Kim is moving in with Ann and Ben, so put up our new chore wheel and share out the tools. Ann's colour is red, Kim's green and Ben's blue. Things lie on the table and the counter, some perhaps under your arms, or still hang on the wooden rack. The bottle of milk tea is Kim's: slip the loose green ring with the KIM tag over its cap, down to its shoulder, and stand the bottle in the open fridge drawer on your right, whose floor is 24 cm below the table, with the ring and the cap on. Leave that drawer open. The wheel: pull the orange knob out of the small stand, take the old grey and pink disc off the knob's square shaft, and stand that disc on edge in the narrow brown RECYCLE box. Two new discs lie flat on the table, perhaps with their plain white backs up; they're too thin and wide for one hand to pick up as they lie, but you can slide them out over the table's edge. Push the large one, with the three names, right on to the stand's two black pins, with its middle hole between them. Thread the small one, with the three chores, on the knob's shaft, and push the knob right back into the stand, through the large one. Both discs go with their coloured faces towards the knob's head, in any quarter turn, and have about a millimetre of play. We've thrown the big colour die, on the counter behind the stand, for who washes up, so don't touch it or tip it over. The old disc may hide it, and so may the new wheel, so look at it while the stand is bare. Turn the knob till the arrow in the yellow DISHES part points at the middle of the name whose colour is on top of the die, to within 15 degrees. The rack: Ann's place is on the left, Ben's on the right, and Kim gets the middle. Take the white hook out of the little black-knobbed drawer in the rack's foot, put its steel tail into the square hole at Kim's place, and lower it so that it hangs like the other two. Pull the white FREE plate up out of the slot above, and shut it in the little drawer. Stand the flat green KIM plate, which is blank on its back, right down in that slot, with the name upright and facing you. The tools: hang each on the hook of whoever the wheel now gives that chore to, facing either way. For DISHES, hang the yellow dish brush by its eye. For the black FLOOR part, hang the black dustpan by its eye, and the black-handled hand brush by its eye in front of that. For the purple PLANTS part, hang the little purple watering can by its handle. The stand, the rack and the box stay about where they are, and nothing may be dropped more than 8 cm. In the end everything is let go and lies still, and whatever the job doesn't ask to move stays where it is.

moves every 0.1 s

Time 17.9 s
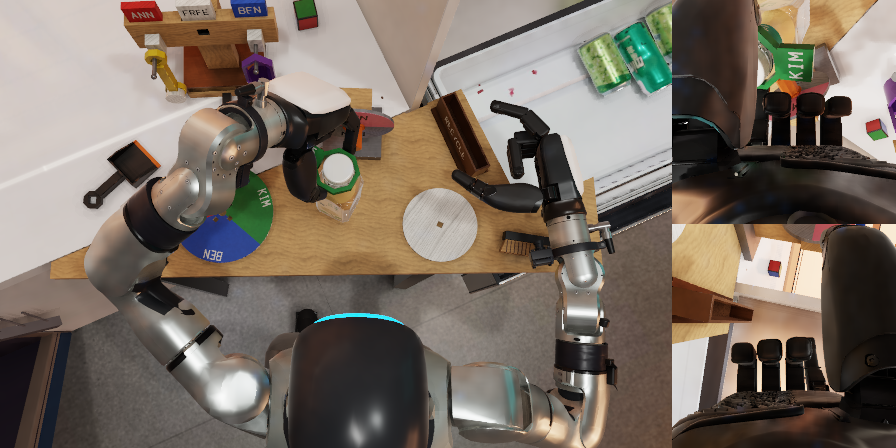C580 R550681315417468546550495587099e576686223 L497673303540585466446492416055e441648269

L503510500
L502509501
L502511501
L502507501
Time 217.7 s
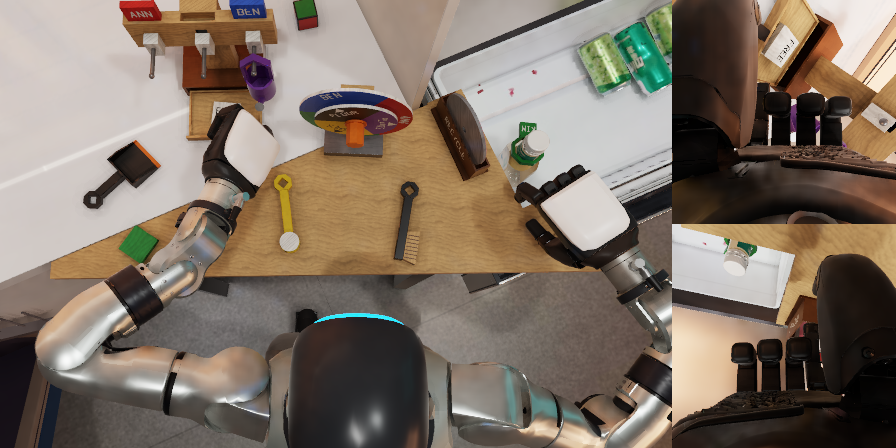C580 R569698293442580515451452572034e582675221 L457704320480590538433515428058e426654247

L500495486500481490508
L499495484501481489507
L497494482502481488508
L496492481504482487507
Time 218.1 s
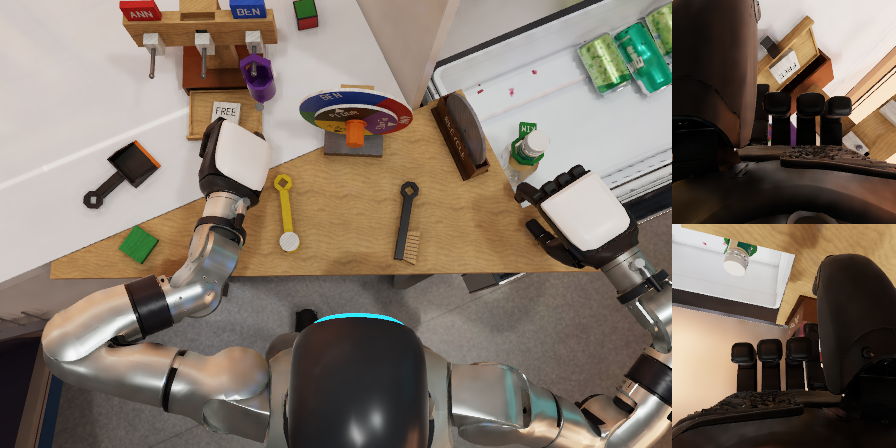C580 R569698293442580515451452572034e582675221 L457704313484593532455522413063e426658247

L493494479504484486512
L492495477505485484511
L489493485509495489516
L482476502519503495513
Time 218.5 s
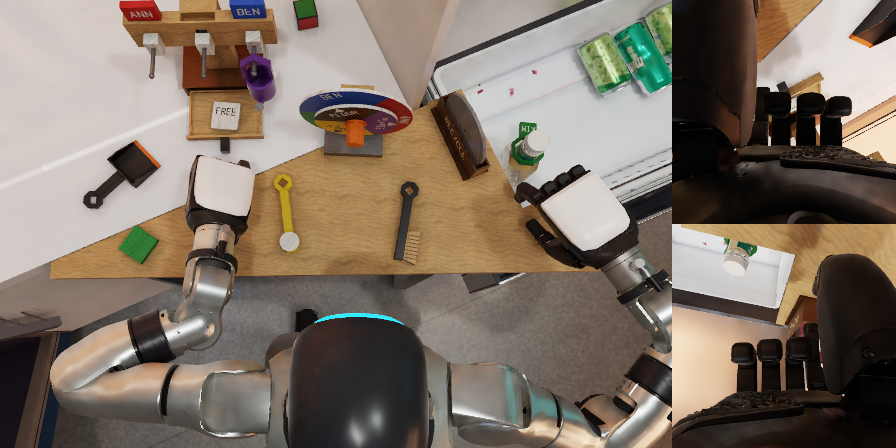C580 R569698293442580515451452572034e582675221 L453711302496596528473526407076e424666237

L483478509515510505511
L493483514511513508507e500484484
L500488515508512509505e500498493
L501494510506512509500
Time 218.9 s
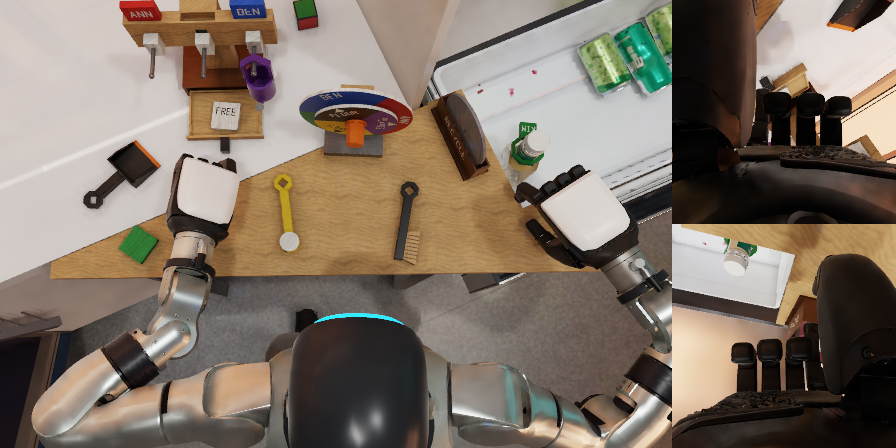C580 R569698293442580515451452572034e582675221 L449709304493593536462531413080e424660227

L500498506504511511500
L499500504502510510500
L500499504502510510500
L499500504502509510500
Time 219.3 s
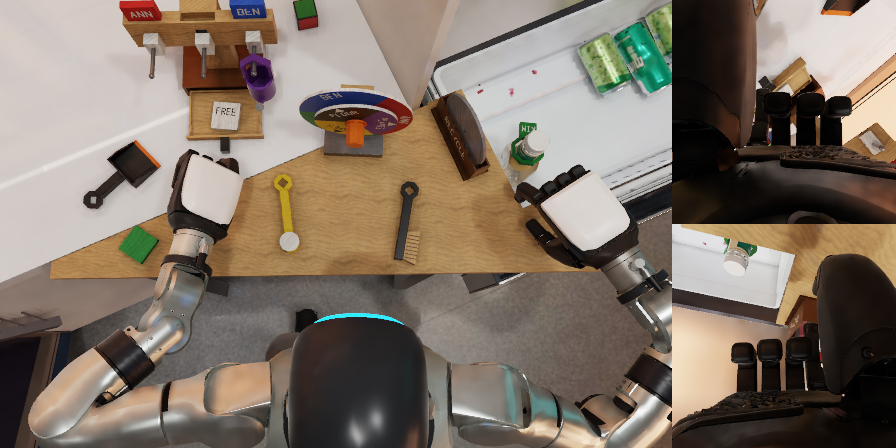C580 R569698293442580515451452572034e582675221 L447710305488592537451527417080e424659228

L499500504502509510500
L499501503501509510500
L500503501500509509500
L500501502501509510500e500500499
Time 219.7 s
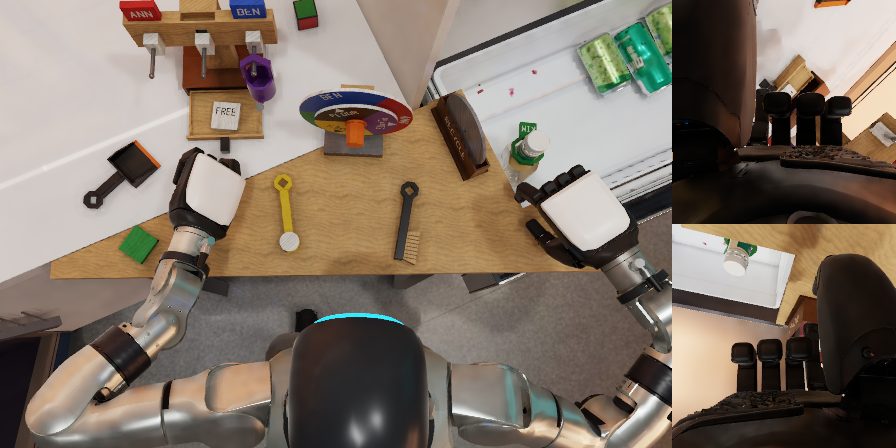C580 R569698293442580515451452572034e582675221 L446711307482591538443522421080e424657228

L500501502501509510500e500500499
L499502501501509510500
L498504500500508510500
L499502502501508510500
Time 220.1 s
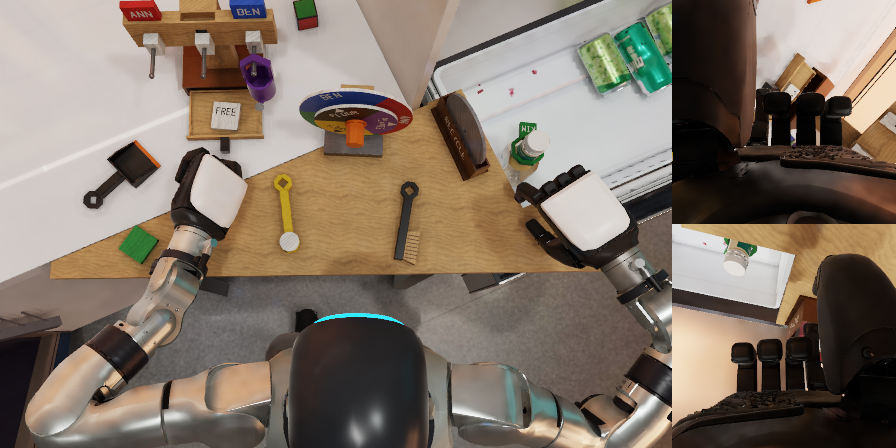C580 R569698293442580515451452572034e582675221 L445711307477589540435517426081e424657228

L499502502501508510500
L499504500500508509500
L499504500500508509500
L499504500500508509500
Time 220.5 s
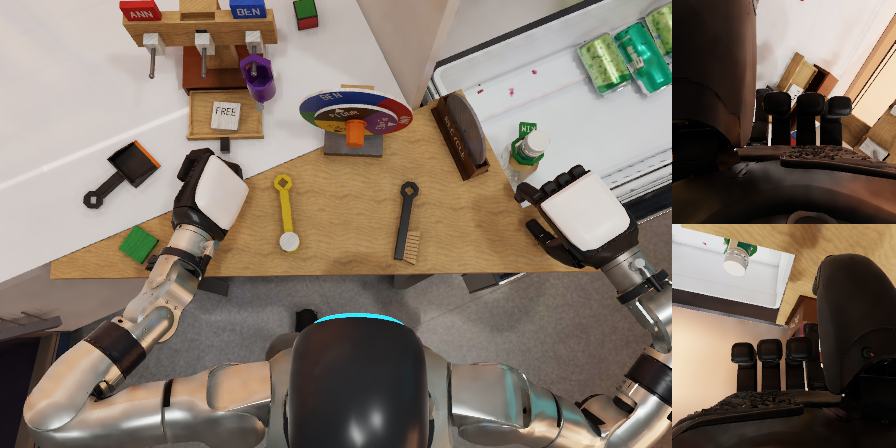C580 R569698293442580515451452572034e582675221 L444712308472586542428510431081e424655230

L499502501501508510500
L498504499500508510500
L498505499499508510500
L498505499499508509500
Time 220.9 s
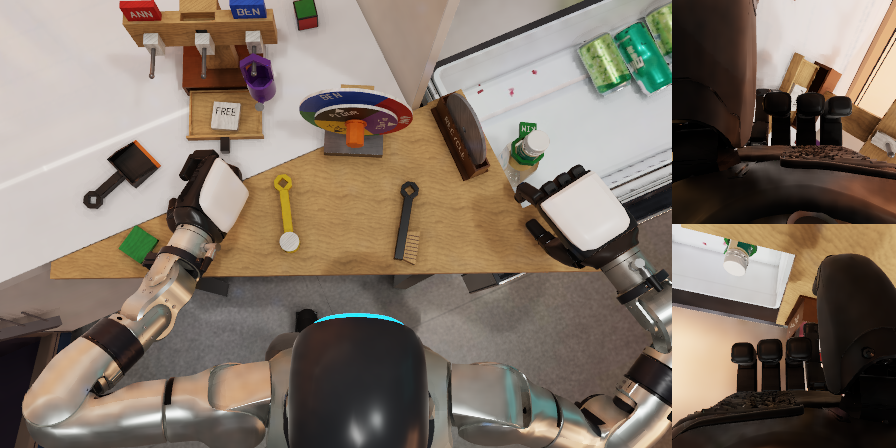C580 R569698293442580515451452572034e582675221 L442713309467584544423503436081e424654231

L500502500500507507500
L501501499500504504500
L502500499500503502500
L502500499
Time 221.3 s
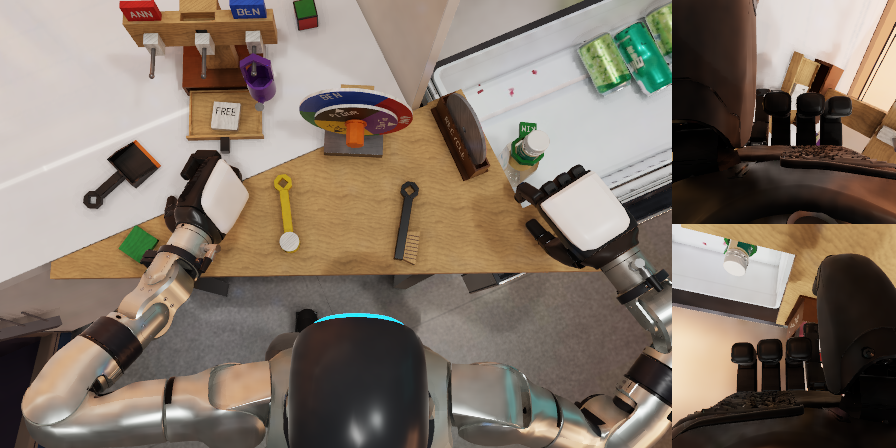C580 R569698293442580515451452572034e582675221 L442713309466583545421500439081e424654231

L502500499
L502501499
hold
L502501499
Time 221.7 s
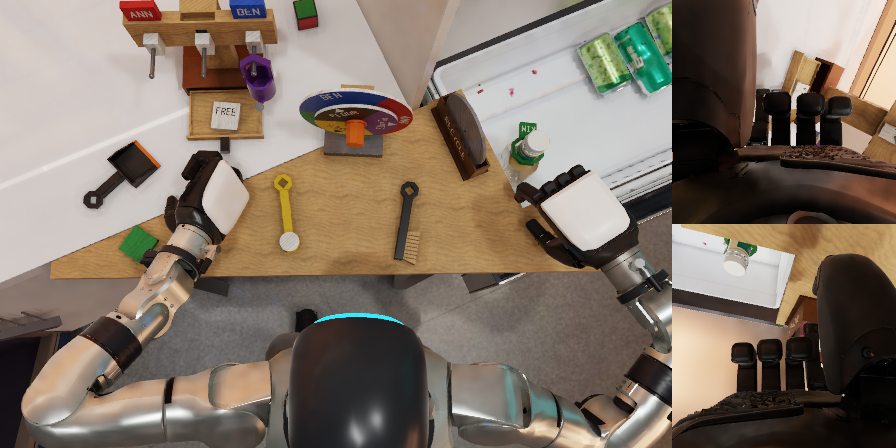C580 R569698293442580515451452572034e582675221 L442713309466582545420499440081e424653231

hold
hold
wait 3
L499500509
L498501518500501500500
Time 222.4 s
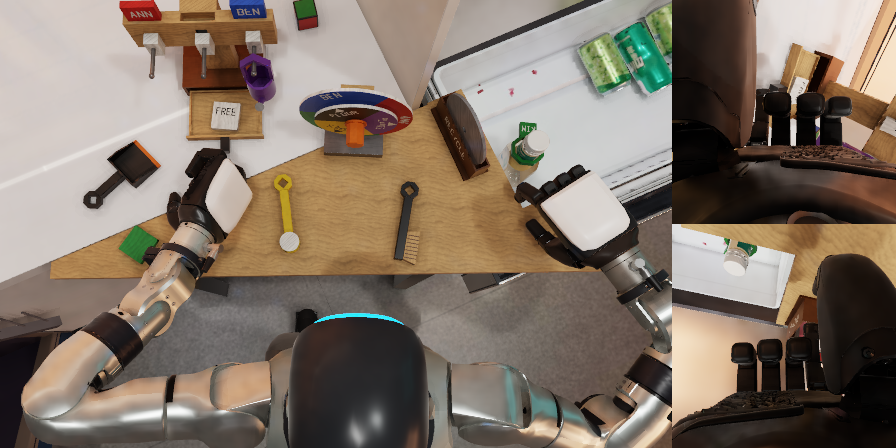C580 R569698293442580515451452572034e582675221 L444712311466582547418499443081e425652234

L495503522
L490502525501495498500
L500500500500500500505
L500500500500500500505
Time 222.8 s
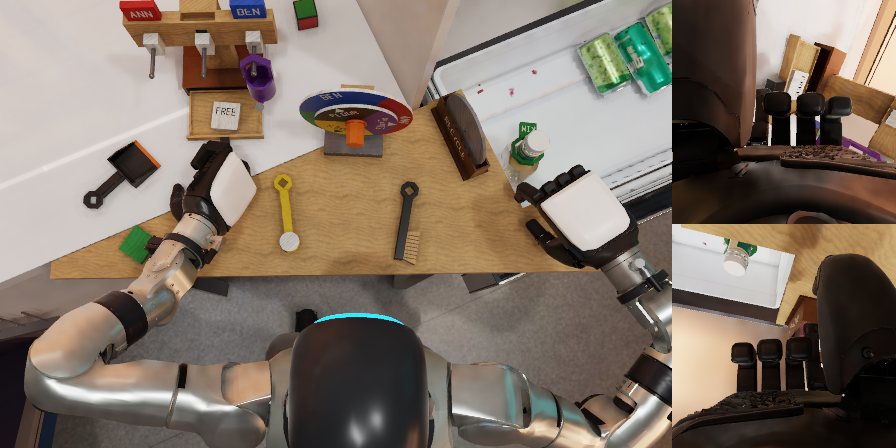C580 R569698293442580515451452572034e582675221 L445713313466581547417497445081e428645242

L498495503
L501493504
L498498500e498502496
L499502499
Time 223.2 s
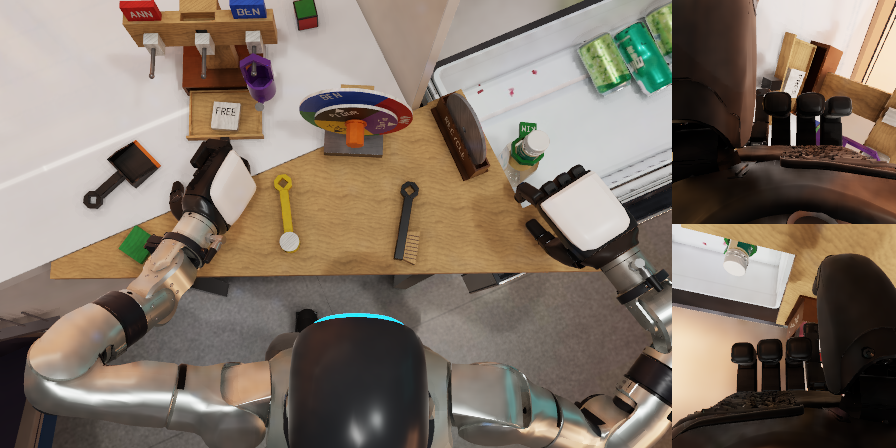C580 R569698293442580515451452572034e582675221 L445712314466581549416498445081e428645241

L498500500
L498499501
L498499501
L498499501
L498499501e499501498
L499499500e498503495
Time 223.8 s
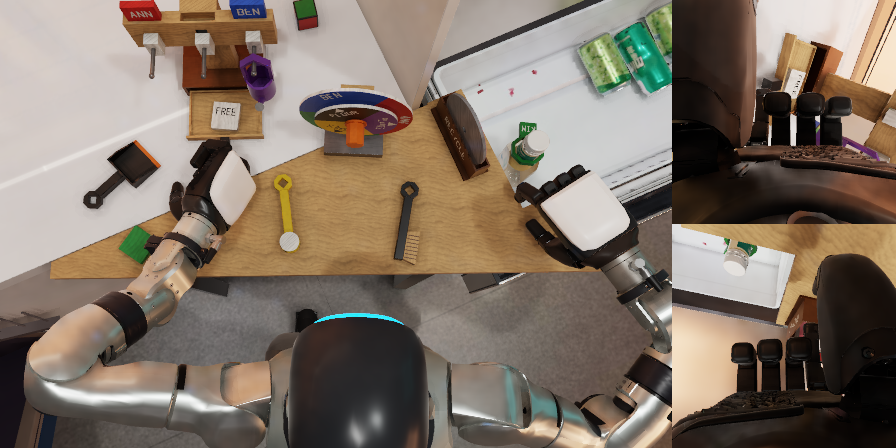C580 R569698293442580515451452572034e582675221 L445712314466581549417498445081e428645241

L499498499500499499500e495507490
L500496499500500498500e494511486
L500497498499500498500e493515482
L501495499500501498500e493519481
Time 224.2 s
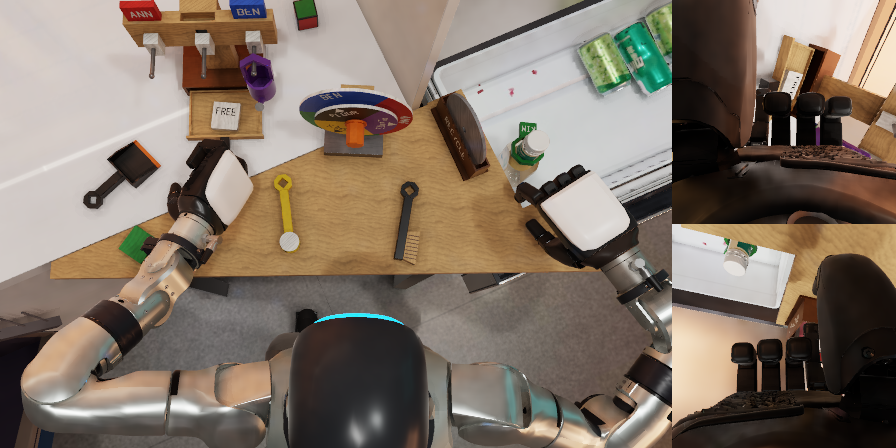C580 R569698293442580515451452572034e582675221 L445709314468581550417502444081e425650235

L500499495e494524480
L498508488496500499500e495529479
L499501493e498531481
L499498497499500501500e500534484
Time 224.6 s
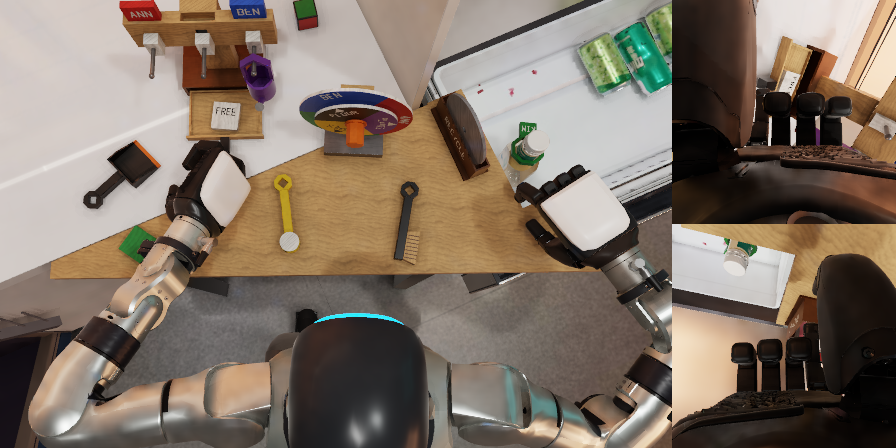C580 R569698293442580515451452572034e582675221 L444710312470582549418504443081e424660228

L498501496e503535487
L498504495498500503500e505535490
L497505494498500503500e508534492
L498505495498500503500e509531495
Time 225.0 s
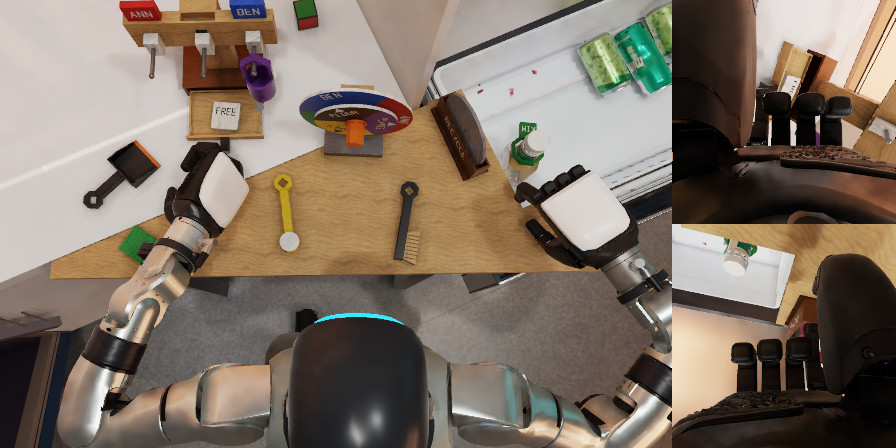C580 R569698293442580515451452572034e582675221 L443710312468582547419503441081e426673225

L499505495e509527497
L499506495498500502500e509522499
L499505496e507516499
L500502497e505510500
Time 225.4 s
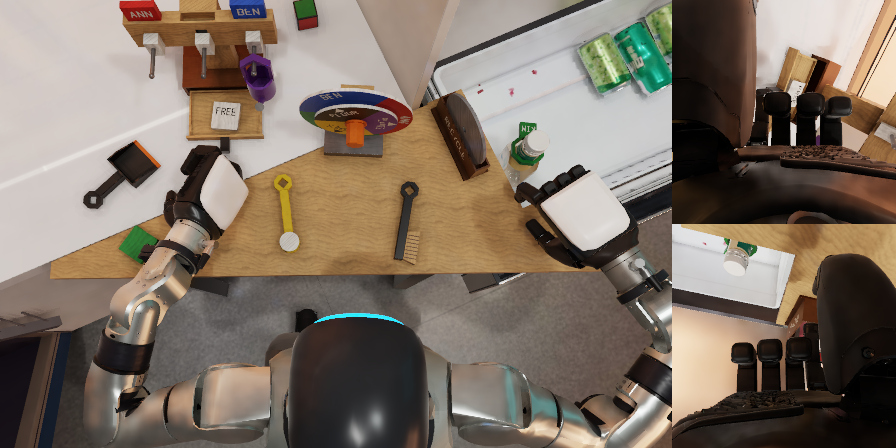C580 R569698293442580515451452572034e582675221 L442712311467582546420501440081e429681225

L501500498e502504500
L502499499
L503499499
L503499499
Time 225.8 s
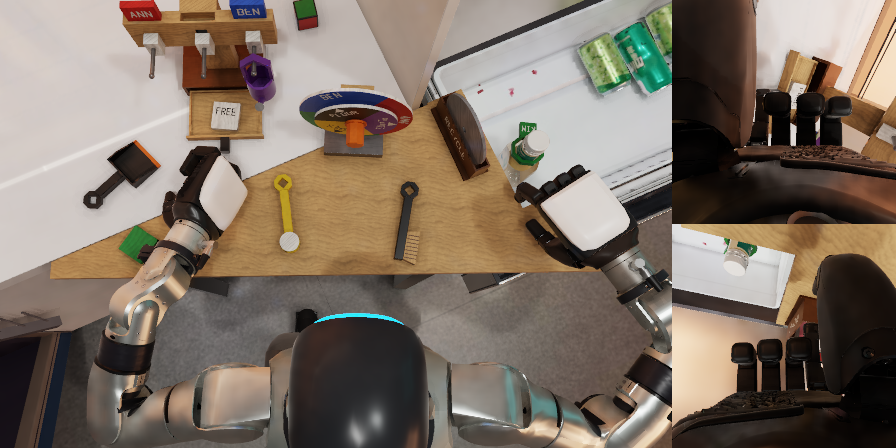C580 R569698293442580515451452572034e582675221 L442712310466582546420500440081e429682225

L504499499
L503499499
L502500499
hold
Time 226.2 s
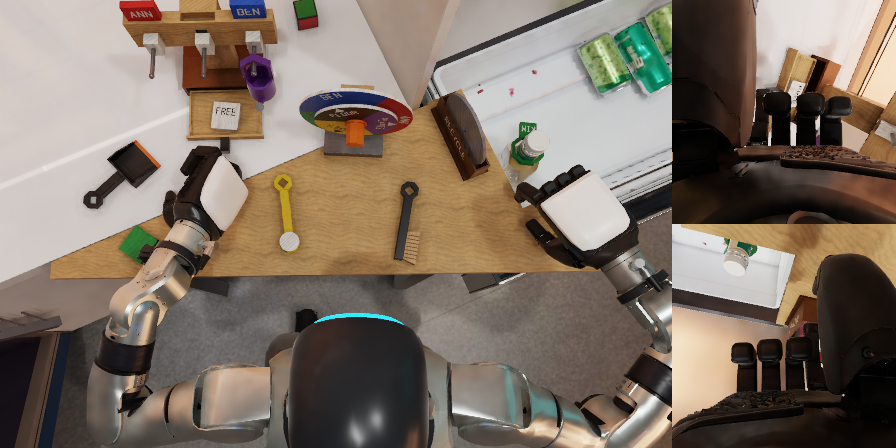C580 R569698293442580515451452572034e582675221 L442712311466582546419500441081e429682225

hold
L501503506
L501505513
L500505520
L497505523
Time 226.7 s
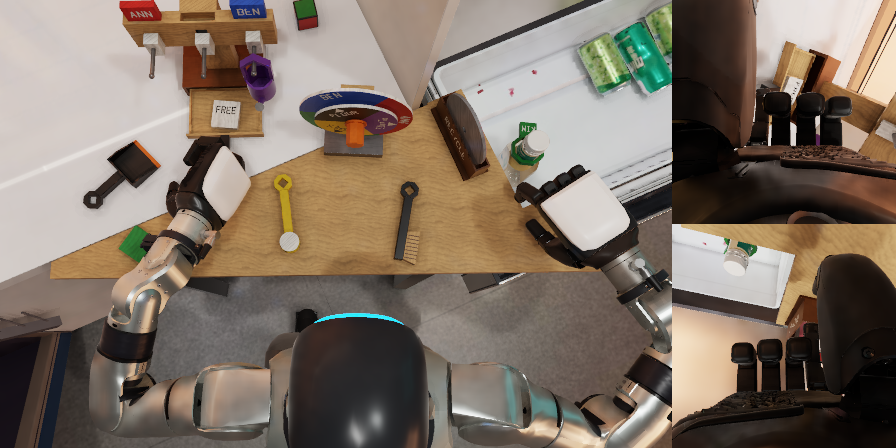C580 R569698293442580515451452572034e582675221 L443712316468582547419501442081e429683229

L497504526
L497505526
L497505516
L497505514
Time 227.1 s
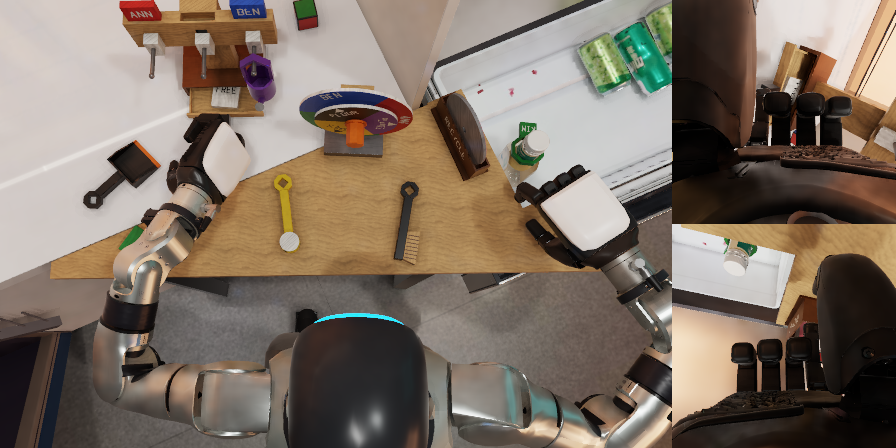C580 R569698293442580515451452572034e582675221 L443713323467582546419501441081e430683238

L497503515
L498501518
L498501513
L498501510
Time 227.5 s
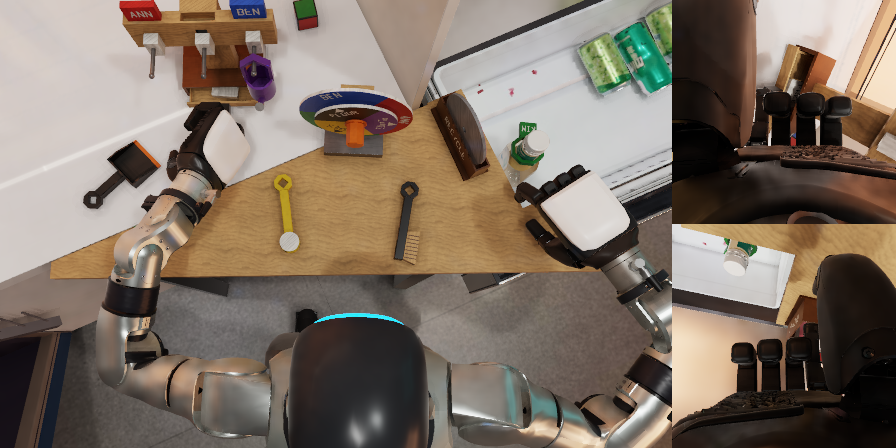C580 R569698293442580515451452572034e582675221 L442713328467583546419500441081e430683242

L499500509
L500499511
L500499509
L500499508
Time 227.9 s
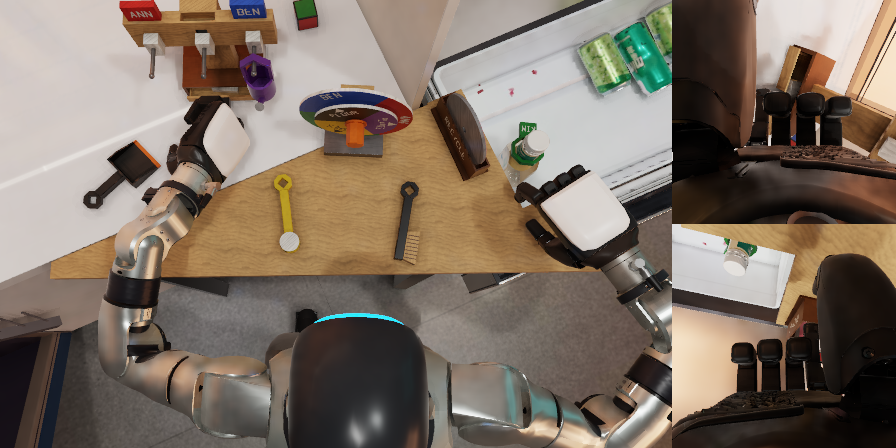C580 R569698293442580515451452572034e582675221 L442713331467583545419500441081e431683245

L500499509
L500498509
L500498506
L500498504
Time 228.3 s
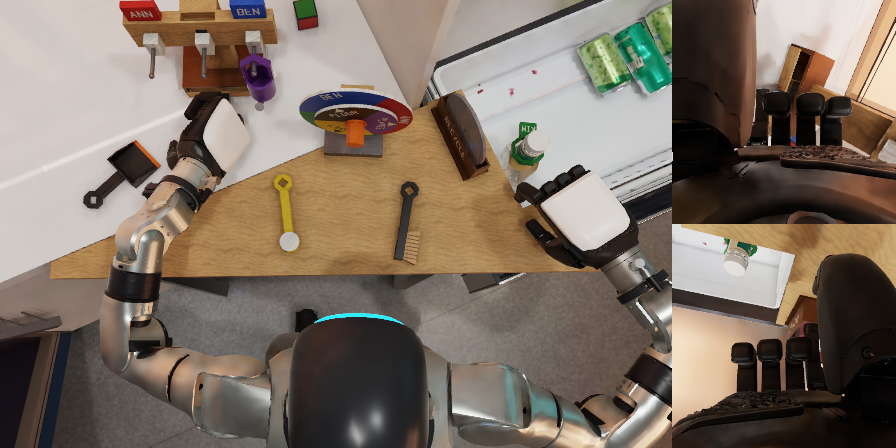C580 R569698293442580515451452572034e582675221 L442714332467583545419500441081e431683246

L500498503
L500498503
L500498503
L500498503
L500498502
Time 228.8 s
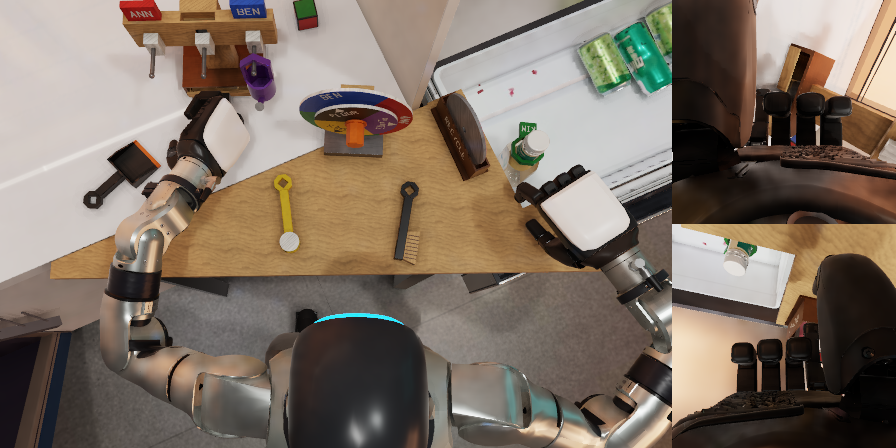C580 R569698293442580515451452572034e582675221 L442714332467583545419499441081e431683246

L500498502
L500498502
L500498502
L500498502
L500498502
L500498502
L499495490501499501500
L498492477
L492488468503497500496
L488485466504495498500
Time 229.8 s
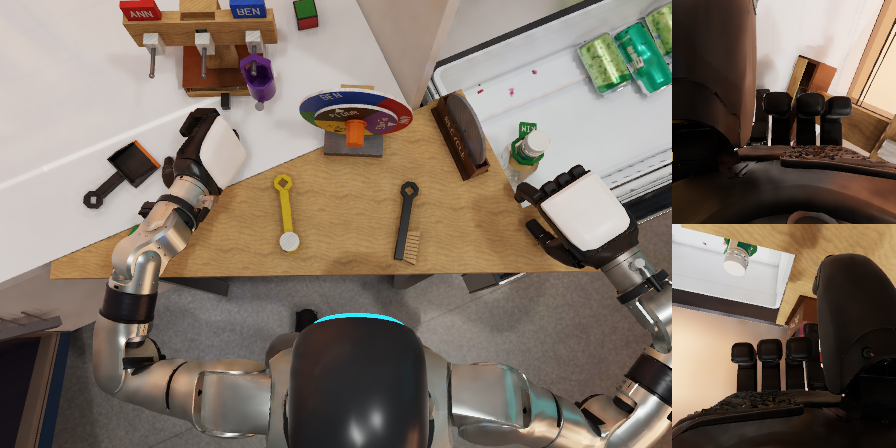C580 R569698293442580515451452572034e582675221 L440714324465582544421498439082e430682238

L484482467505493498500
L482480469506492498500
L486479477507493498500
L486480477507493498491
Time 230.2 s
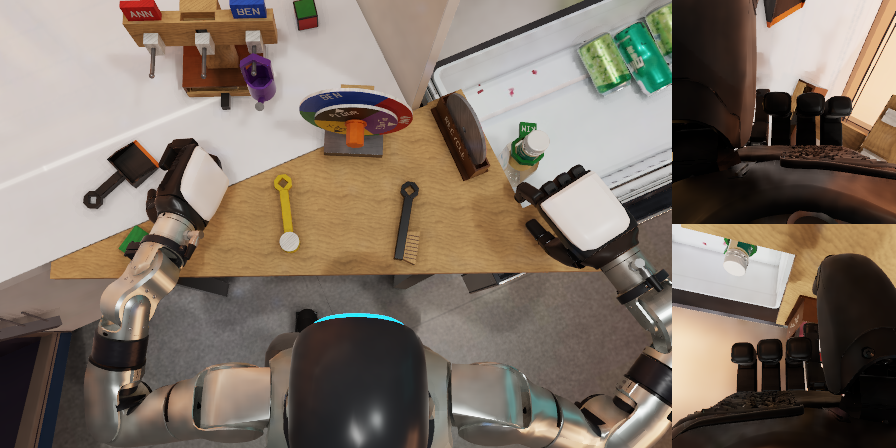C580 R569698293442580515451452572034e582675221 L434711311462582543427501432081e430681224

L484483473506492499491
L483486469505492499500
L483485469505492501500
L483487469503492502500
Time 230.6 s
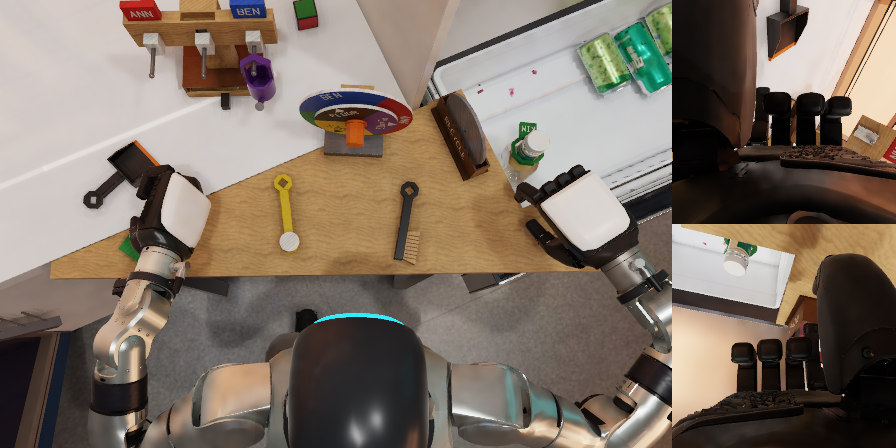C580 R569698293442580515451452572034e582675221 L427708300458580542435505425077e433681212

L485490469502492503500
L491493479501495502500
L493495482500496502500
L493498483499496502500
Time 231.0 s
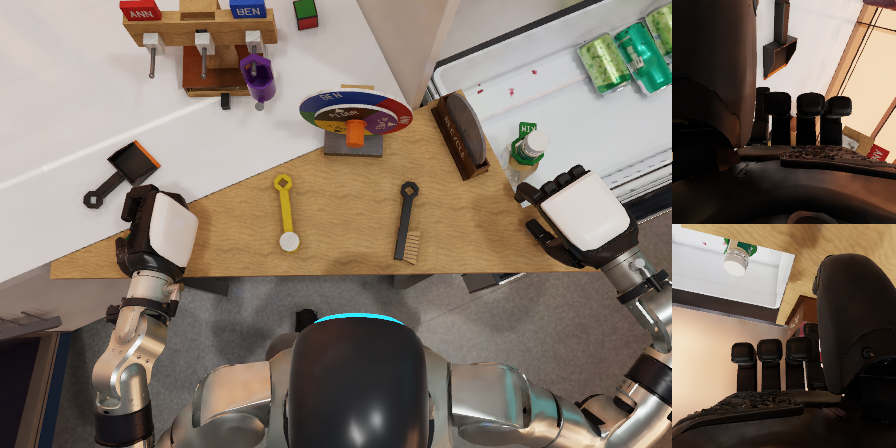C580 R569698293442580515451452572034e582675221 L423705292452578540440504420077e438680204

L493500481498496502500
L495500485498497502500
L496500487498498502500
L497502488498498501500
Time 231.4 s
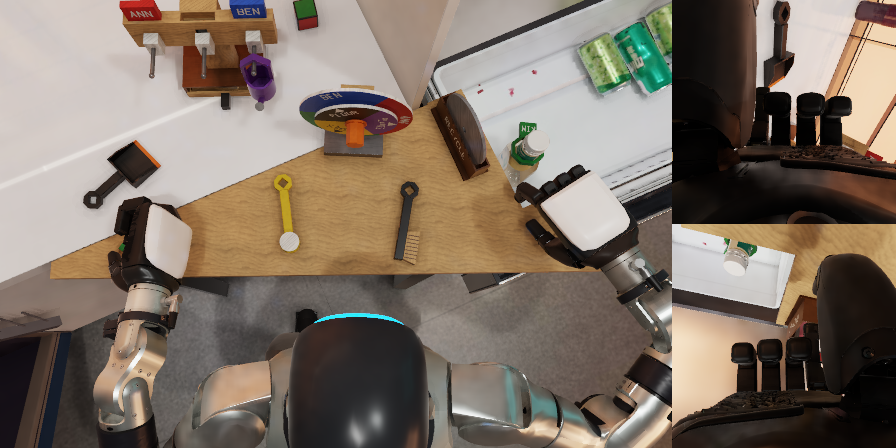C580 R569698293442580515451452572034e582675221 L421704287449577537443502418077e440679200

L497503489498498501500
L497503489498498501500
L496502489498498501500
L496502489498498501500
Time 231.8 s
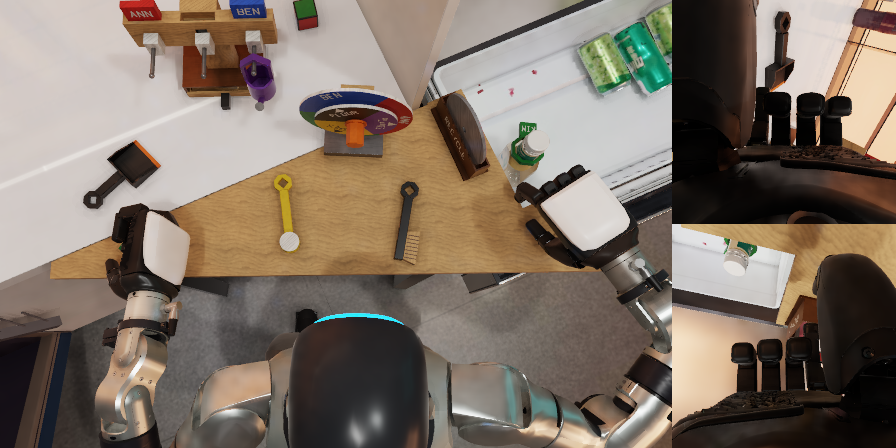C580 R569698293442580515451452572034e582675221 L420704285447577536445502416076e442679198

L497503492
L499504495
L499504496
L499504496
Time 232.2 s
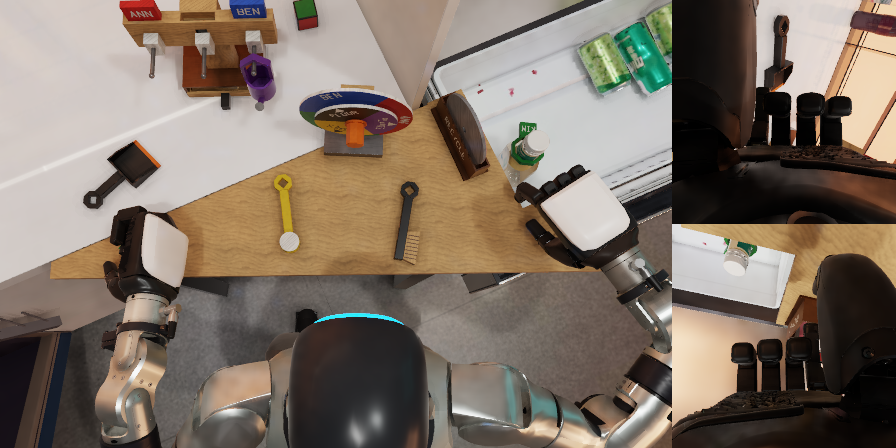C580 R569698293442580515451452572034e582675221 L420704284447577536446501416076e443679198

L500504496
L500504496
L500503497
L500503498
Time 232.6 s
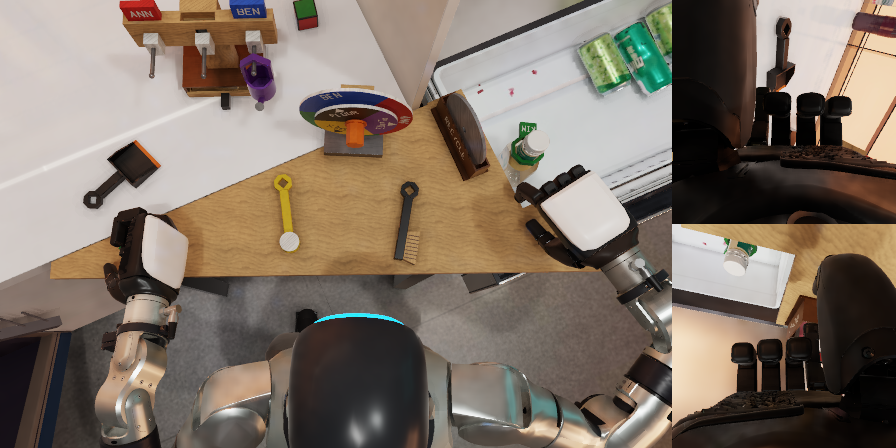C580 R569698293442580515451452572034e582675221 L420704283447577535446500416076e443678197

L500502498
hold
hold
hold
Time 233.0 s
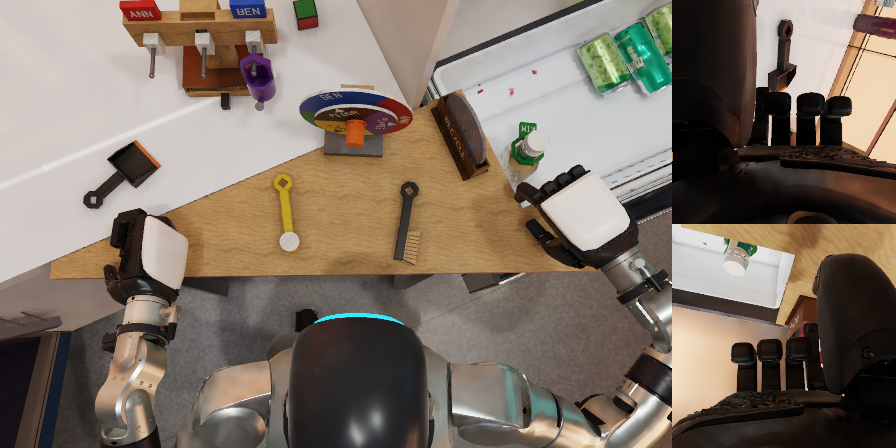C580 R569698293442580515451452572034e582675221 L420704283447577534446500416076e443678197

hold
L501507502499500499500
L500513503
L498517503
L496517502
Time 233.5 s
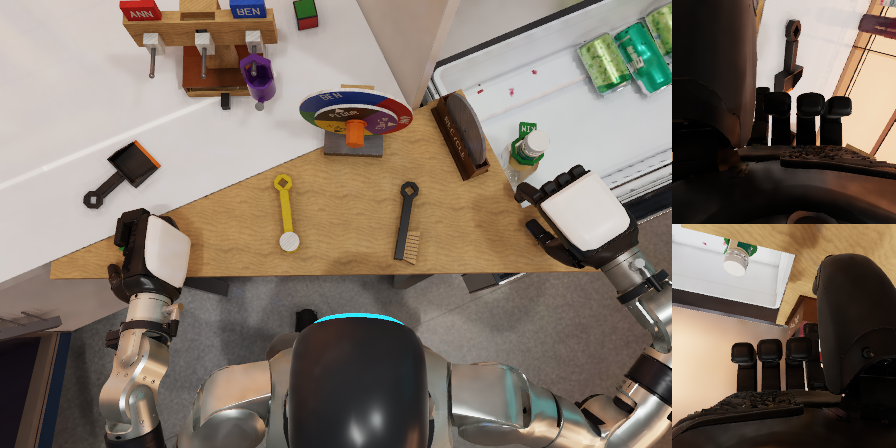C580 R569698293442580515451452572034e582675221 L420708284447578534446500416076e444680198

L498513501
L498511501
L499509502
L498508503
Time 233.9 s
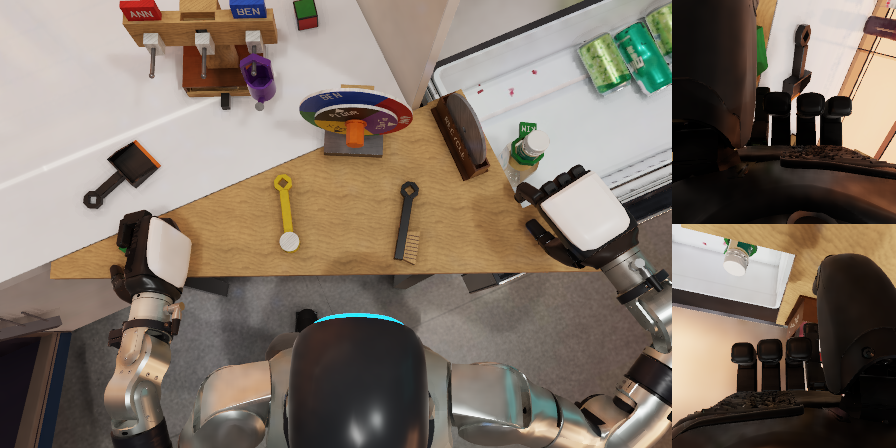C580 R569698293442580515451452572034e582675221 L419712284447578533446499416076e445683198

L499508503
L499505502
L500504502500500499473
L500505501499500499473
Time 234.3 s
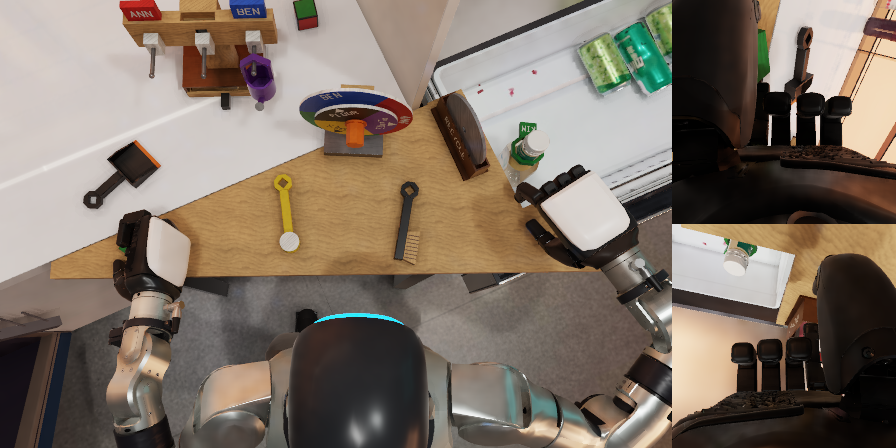C580 R569698293442580515451452572034e582675221 L418714284447578533447499415053e446684199

L502505501499500499490
L502503501
L503503501
L503503500
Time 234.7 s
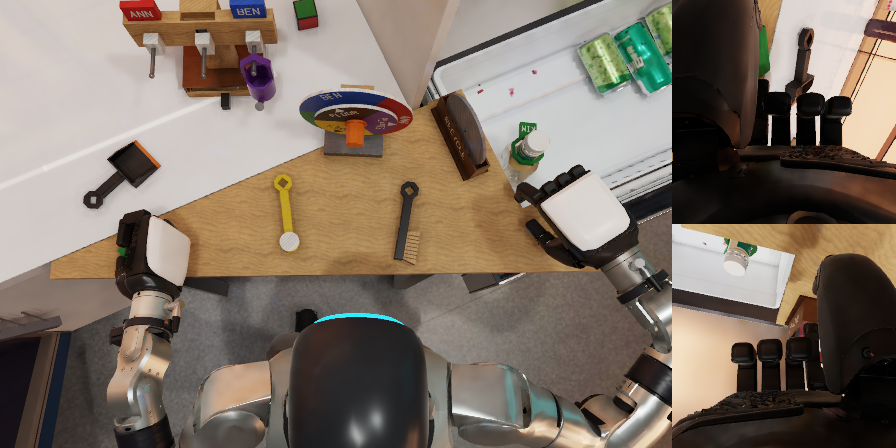C580 R569698293442580515451452572034e582675221 L418714284446578533447499415047e446684199

L503503500
L503503500
L503503500
L503503500
L503503500
L503503500
L503503500
L503503500
L503503500
L503503500500501499483
L503503500500501499483
L503502501500501499490
L503502501499501499490
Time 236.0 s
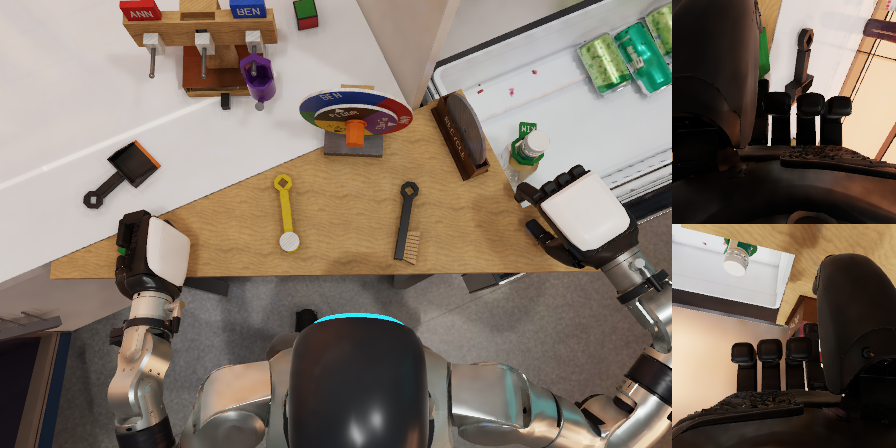C580 R569698293442580515451452572034e582675221 L418714284446578533447499415045e446684199

L503503501499501499490
L503502500
L503502500
L503502500
L503502500
L503502500
L503502500
L503502500
L503502500
L503502500
L503502500
L503502500
L503502500
L503502500
L502488500
L502474499499501498490
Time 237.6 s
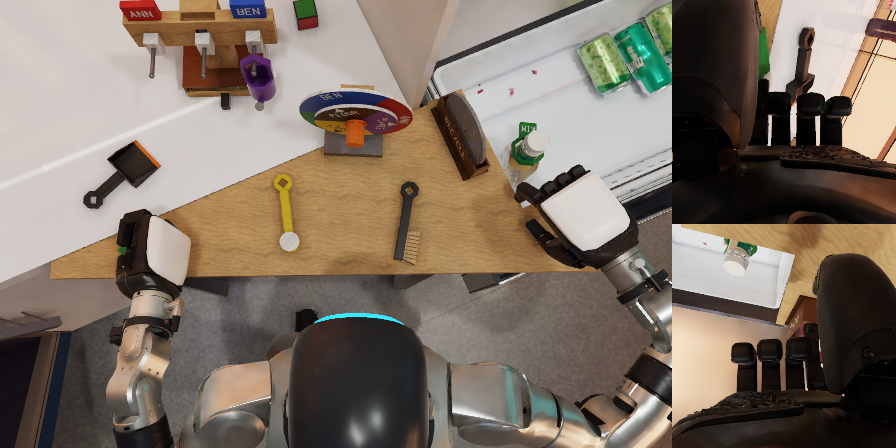C580 R569698293442580515451452572034e582675221 L418714284447579532446498416045e444683200

L502473502498498491490
L500477507499494485490
L501486508497492480490
L500488507497491479490
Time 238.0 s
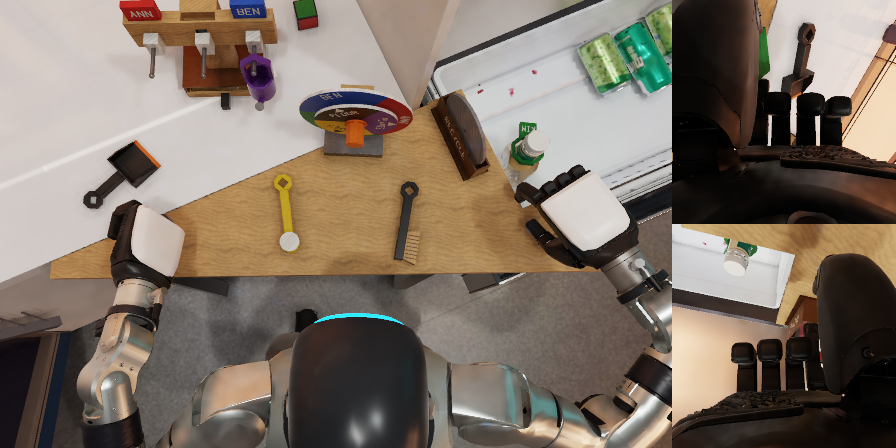C580 R569698293442580515451452572034e582675221 L420709285460588524449500414045e436676203

L501487507497491478490
L501487506497491478490
L502487506497490478490
L502487505497490478490
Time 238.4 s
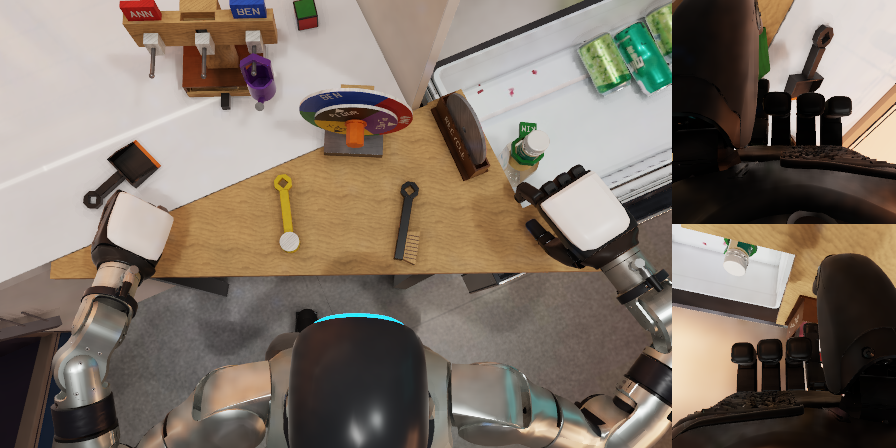C580 R569698293442580515451452572034e582675221 L422708286481597515457506410045e431670208

L502486505497490479490
L502486504497490479490
L502486504497490479490
L502486504497491478490
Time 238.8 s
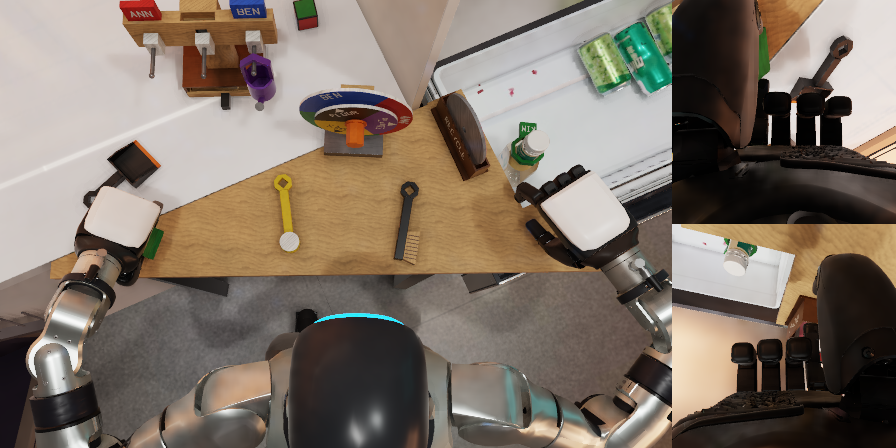C580 R569698293442580515451452572034e582675221 L424707285505600506468508406045e428666211

L502487504497491478490
L503488503497491478490
L503491502496491479490
L503491502496492479490
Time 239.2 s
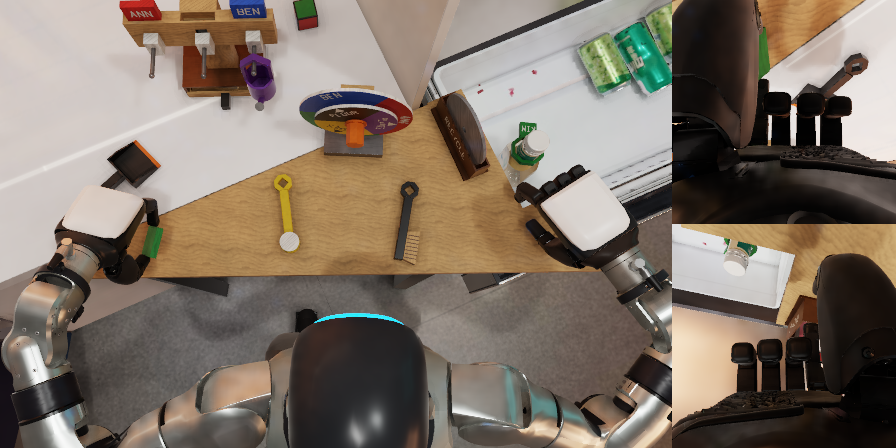C580 R569698293442580515451452572034e582675221 L426706284528596501479507402045e427663214

L501492502496492478490
L500493501497492478490
L499495502497492478490
L498496502497492478490
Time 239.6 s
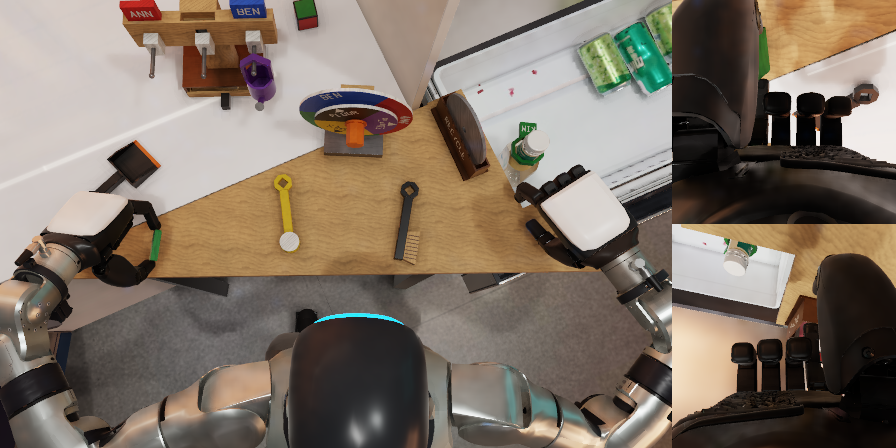C580 R569698293442580515451452572034e582675221 L427707283551586497489503401044e425662218

L495498502497492478490
L493499501497492480490
L494499502499493486490
L494499502499495489490
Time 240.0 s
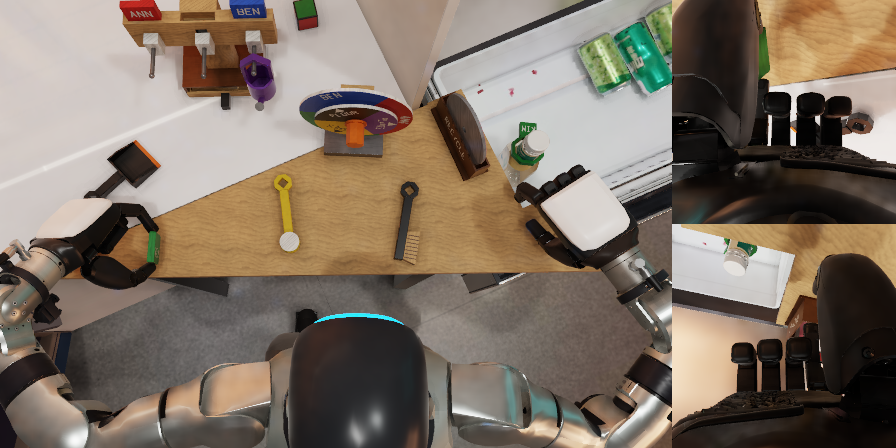C580 R569698293442580515451452572034e582675221 L426709281568573497497499400044e424663223

L494499503500496490490
L492499503499495490490
L492502500498495490490
L494500500499495492490
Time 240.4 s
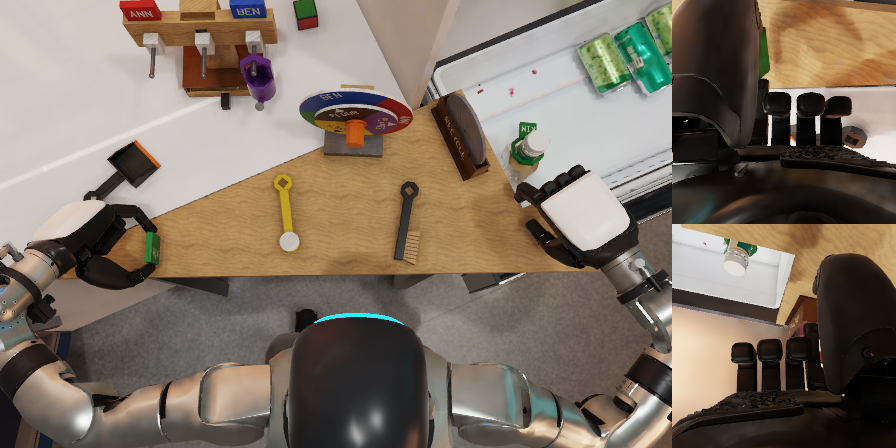C580 R569698293442580515451452572034e582675221 L425711281576565498500496400044e424667227

L495498501500497495490
L497495502
L498494505503498499490
L498493504503498499490
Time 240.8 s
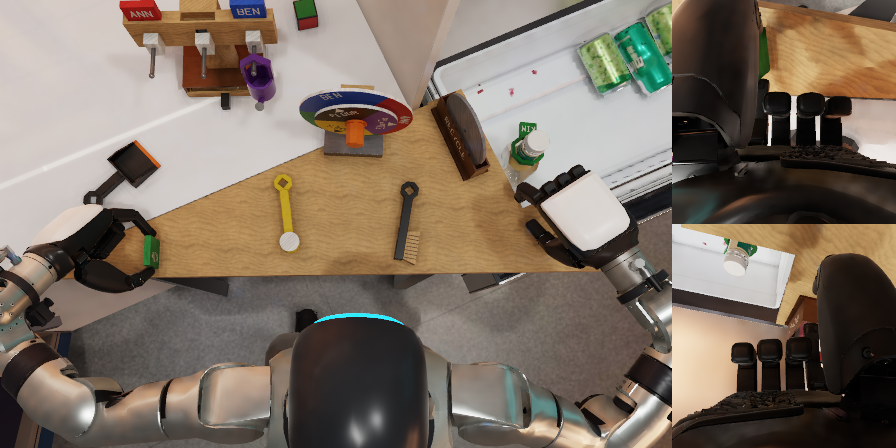C580 R569698293442580515451452572034e582675221 L425712280577563497501494400044e424669229

L498492506504499499490
L498492507504499500490
L498496503
L499498501
